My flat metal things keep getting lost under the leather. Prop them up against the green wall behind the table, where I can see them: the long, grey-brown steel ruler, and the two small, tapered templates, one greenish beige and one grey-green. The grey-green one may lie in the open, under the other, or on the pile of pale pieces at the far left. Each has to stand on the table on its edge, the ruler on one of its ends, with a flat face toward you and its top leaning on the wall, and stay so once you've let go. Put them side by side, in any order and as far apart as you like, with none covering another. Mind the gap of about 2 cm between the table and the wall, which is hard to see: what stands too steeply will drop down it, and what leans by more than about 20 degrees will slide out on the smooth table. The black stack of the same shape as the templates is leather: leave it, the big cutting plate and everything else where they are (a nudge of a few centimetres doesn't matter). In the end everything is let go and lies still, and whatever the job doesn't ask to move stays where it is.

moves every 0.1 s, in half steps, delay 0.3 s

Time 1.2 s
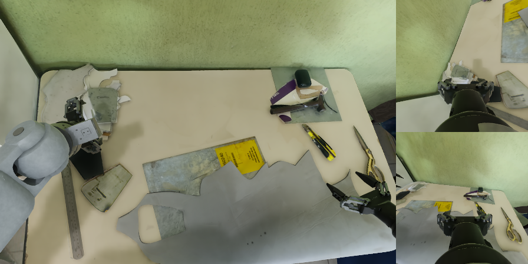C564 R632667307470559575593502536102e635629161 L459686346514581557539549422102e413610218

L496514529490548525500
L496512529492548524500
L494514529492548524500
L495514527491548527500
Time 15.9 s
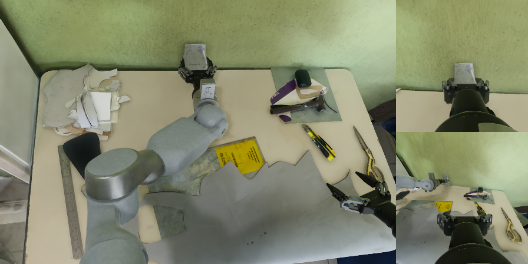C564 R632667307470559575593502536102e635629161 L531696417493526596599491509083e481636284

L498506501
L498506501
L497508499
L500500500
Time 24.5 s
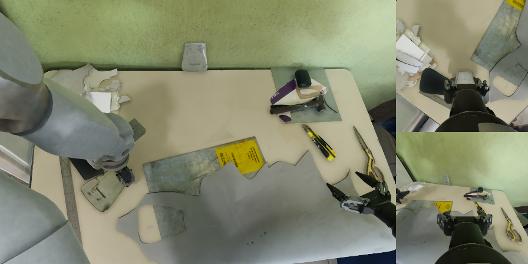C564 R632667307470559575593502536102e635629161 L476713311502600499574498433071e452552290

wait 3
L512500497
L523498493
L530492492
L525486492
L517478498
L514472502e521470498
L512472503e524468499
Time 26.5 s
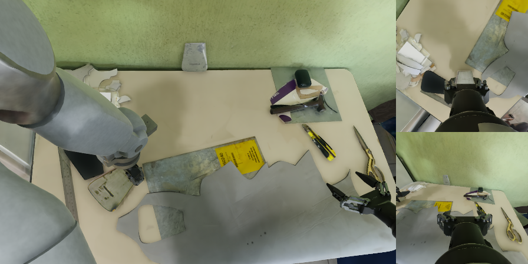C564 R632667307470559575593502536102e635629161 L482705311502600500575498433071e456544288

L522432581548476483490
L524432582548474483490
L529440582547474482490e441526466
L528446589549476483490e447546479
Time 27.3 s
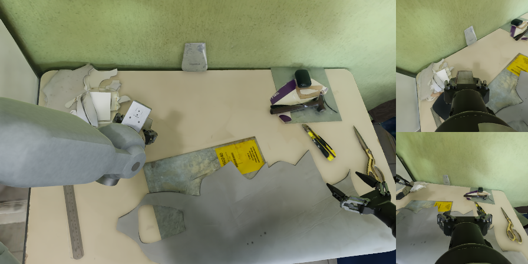C564 R632667307470559575593502536102e635629161 L489683344511579560593514465071e439546276

L526484617546476484490e516616546
L522498627541476484490
L524502640540478487490
L522508641535482490490e543634528
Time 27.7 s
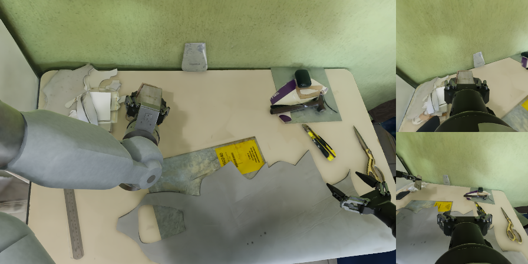C564 R632667307470559575593502536102e635629161 L495676365506552585599510487071e441563284

L515512631531484491490e530640507
L494516621527480491490
L496520596520486495490
L491522573514492497490e531588490
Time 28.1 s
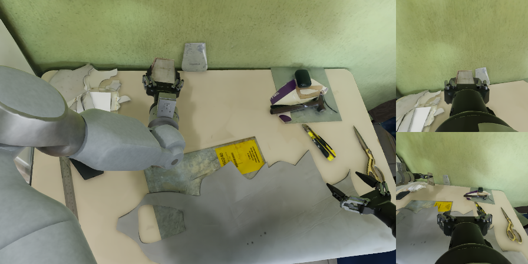C564 R632667307470559575593502536102e635629161 L503677391499527596600502501071e450587293

L480522545506494499490e504576476
L477520525502494499490
L487502515
L498500505
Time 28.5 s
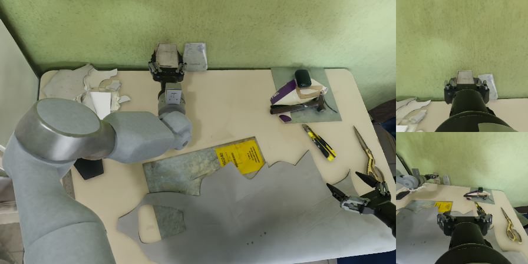C564 R632667307470559575593502536102e635629161 L504682408493515599600498507071e459605294

hold
hold
hold
hold
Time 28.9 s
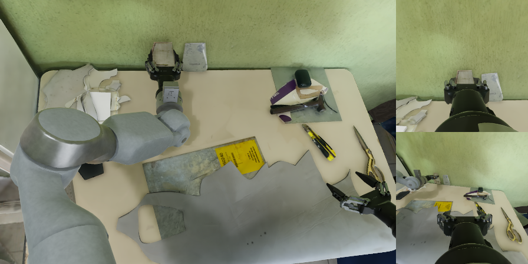C564 R632667307470559575593502536102e635629161 L502684411491515598600498509071e459610292

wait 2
L500502504
L500504509
L497506508
L497506508e497530484
L497508508e496536482
L490510507
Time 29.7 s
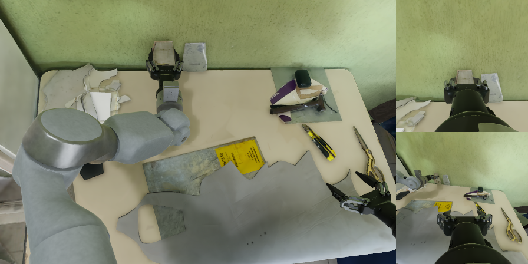C564 R632667307470559575593502536102e635629161 L502684412492514599600497509071e460611292

L489506505
L495504503
L500508500e500524487
L500508500e499528485
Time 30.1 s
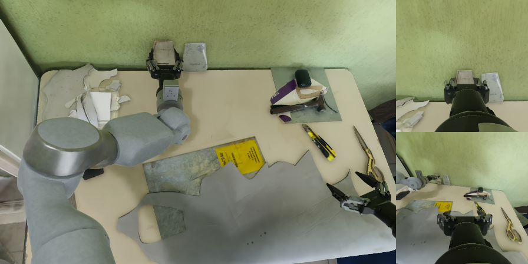C564 R632667307470559575593502536102e635629161 L502685413491514599600497509071e459616290

L493510499
L491506500
L496506500
L497508499e501520488
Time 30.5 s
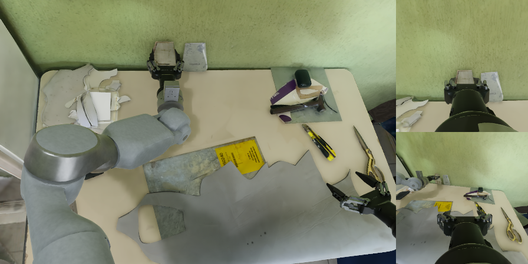C564 R632667307470559575593502536102e635629161 L503686414492514599600497509071e459619288

L497508499e500524487
L495510498
L500500500500500500490
L500500500
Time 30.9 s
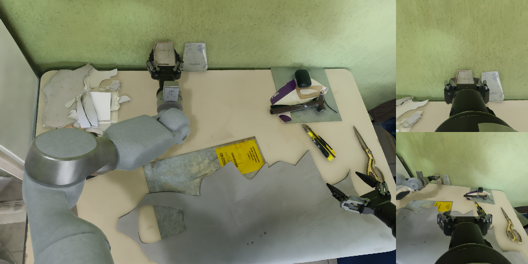C564 R632667307470559575593502536102e635629161 L503687414492514599600497509071e459620287

hold
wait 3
L497502499500500500516
L497502499500500500516
L497502499500500500514
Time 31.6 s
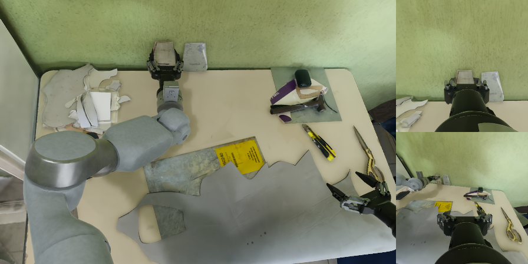C564 R632667307470559575593502536102e635629161 L503687414492514599600497509071e459622286

L500500500500500500505
hold
hold
hold
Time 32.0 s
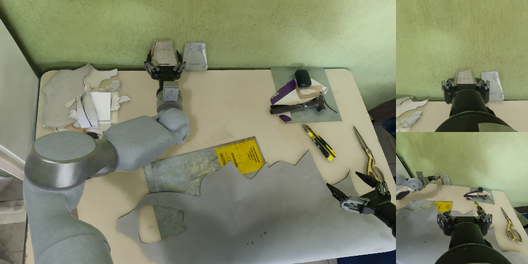C564 R632667307470559575593502536102e635629161 L503687414492514599600497508086e459622286

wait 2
L500494478
L503490456
L502486428494506510500
L501482406489514519500e419478457
L488490412482522531500e410466453
L481504425476526538500
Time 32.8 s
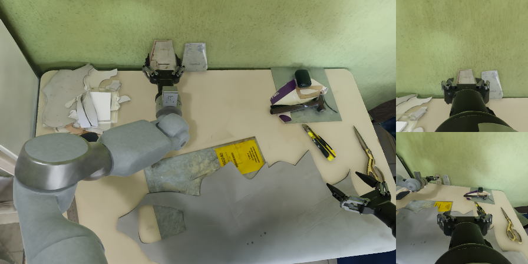C564 R632667307470559575593502536102e635629161 L502686408492514599600499509086e454620284

L480496436478528542500
L478496437476528543500
L479500435475528544500
L473496435476528543500e448444458
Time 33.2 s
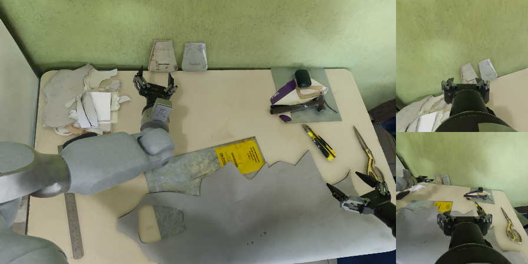C564 R632667307470559575593502536102e635629161 L497685391501527596597525492086e437611276

L475500434476528543500e454452456
L470500434476526543500
L474496437476526543500
L471498436476526543500
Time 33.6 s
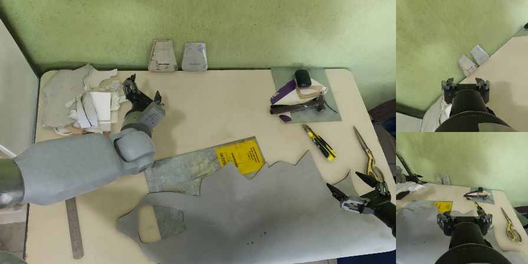C564 R632667307470559575593502536102e635629161 L490686378508546588579551466086e426597269

L472498438476528543500
L469500437476528543500
L469498437478526542500
L468500435476526543500
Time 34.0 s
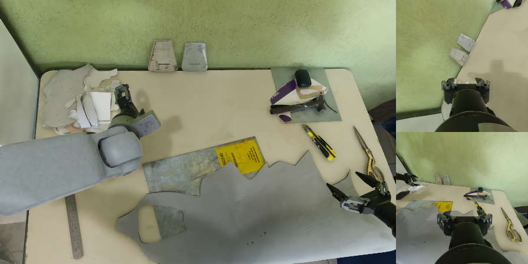C564 R632667307470559575593502536102e635629161 L484687365506564577551564443086e420586263

L467502432477532540500e525394528
L462502432476538538500
L457512421476542532500
L460510424478546524500
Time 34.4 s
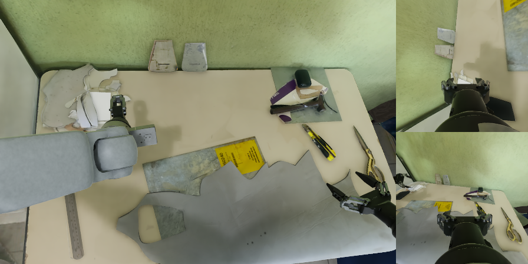C564 R632667307470559575593502536102e635629161 L477687352498577564516563424086e421572263

L453514418475546521500
L454514420474546519500e527422491
L453512423476546519500e529432495
L452514419477548520500
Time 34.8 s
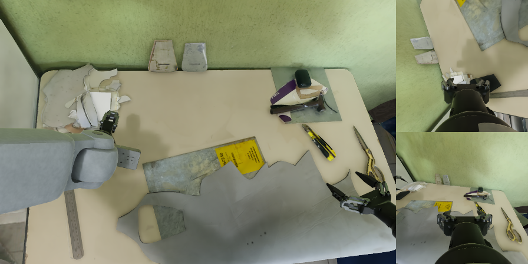C564 R632667307470559575593502536102e635629161 L469690336500587550477549416086e424554263

L452514419477546520500
L454514420476546519500
L453512423476548519500e512478497
L451514422477548520500e504488494
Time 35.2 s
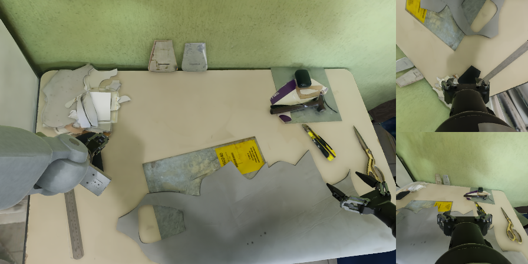C564 R632667307470559575593502536102e635629161 L460693319502594533442528424086e429542262

L459524433478542515500
L467532441478540511500
L473536458485532505500e487526506
L478536468488526503500e471536492
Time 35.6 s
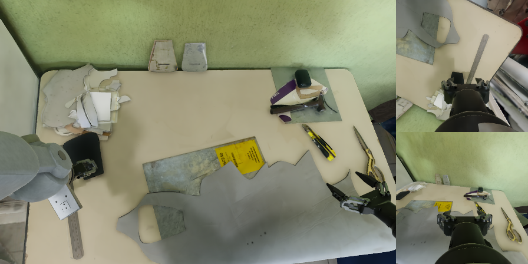C564 R632667307470559575593502536102e635629161 L452697302498599516416507446086e432537262

L487526482492516502500
L493514495496510500500
L496506500e482512486
Le483510484
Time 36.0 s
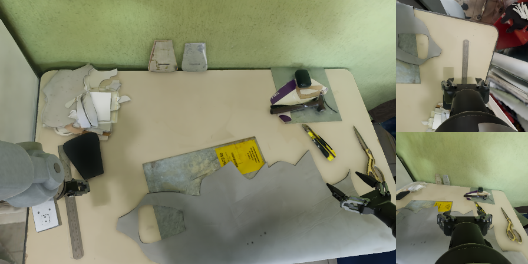C564 R632667307470559575593502536102e635629161 L447704292496600505406498467086e431541265

L502500504
L501498506
L500498504
hold
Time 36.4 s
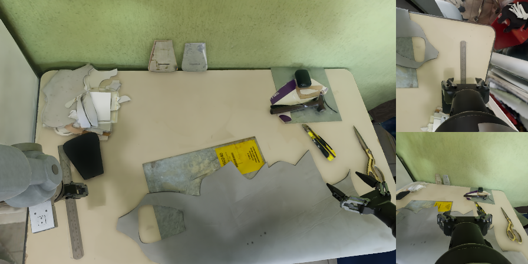C564 R632667307470559575593502536102e635629161 L446706291496600503405498470086e429543264

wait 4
L501504502500500500460
L501510502500498500460
L502512499500498500467e475526481
L502510499500500500486e468526471
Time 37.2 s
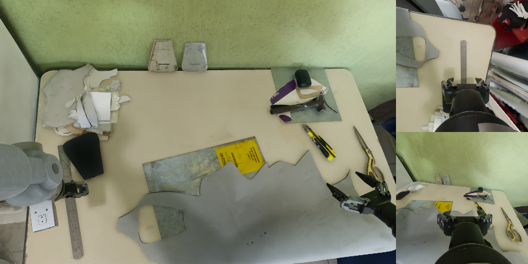C564 R632667307470559575593502536102e635629161 L446706292496600504405498470081e429543263

L506510499500500500495
L504510500
L504512498e480524483
L502510499e474526475
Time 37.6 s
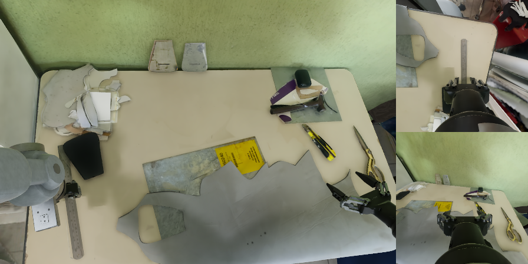C564 R632667307470559575593502536102e635629161 L446707293496600504405498470044e425547260

L504510498
L502510499
L499512498e485522487
L501510497e481522480
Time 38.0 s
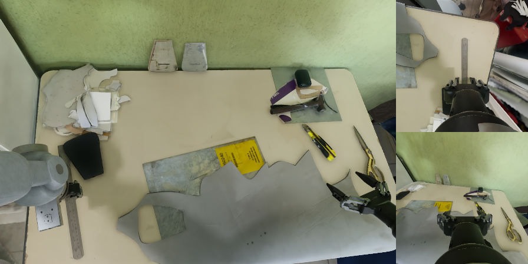C564 R632667307470559575593502536102e635629161 L447709293496600505405497470043e422551258

L503508496
L501506497
L500508496
L501508497e489516486
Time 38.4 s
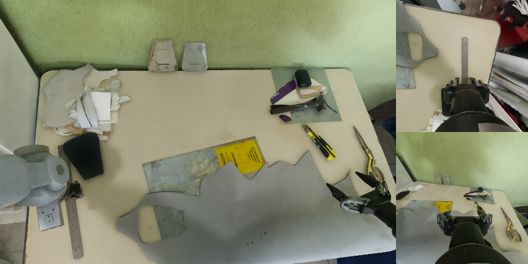C564 R632667307470559575593502536102e635629161 L447711293496600505405497470043e420554256

L501506497e487518482
L501506497
L501508497
L500508496
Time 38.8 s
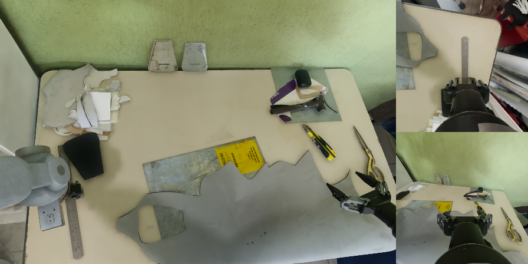C564 R632667307470559575593502536102e635629161 L447712293496600505405497470043e419556255

L500500500
hold
L500498500
hold
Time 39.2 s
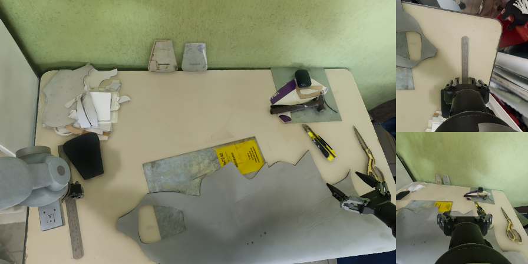C564 R632667307470559575593502536102e635629161 L447713293496600504405497470043e419557255

L503500496500500500460
L502504495500500500460
L502504495500500500469
L503504496499500498487
hold
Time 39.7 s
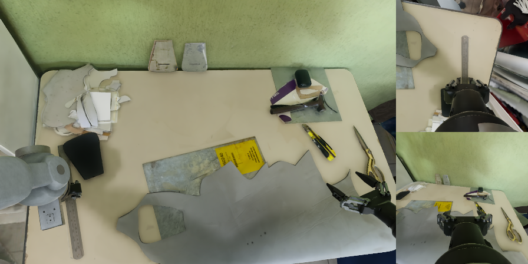C564 R632667307470559575593502536102e635629161 L447713294495600505405497470022e419557255

hold
hold
hold
L501504497
